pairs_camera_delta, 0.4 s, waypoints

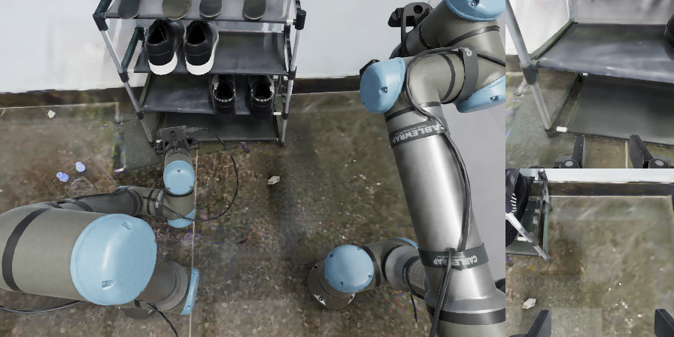R 326 -219 724, -3 9 100, 100 -7 3, 88. L -259 -103 982, -24 -44 87, 97 -16 19, 42. Camera 993, 0 -55 -84

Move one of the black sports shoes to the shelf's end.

R: position x=+0 y=+0 z=+0 | L: position x=+116 y=-70 z=+15 rotation rx=+5.4 ry=+3.8 rz=+2.6 grip=+1
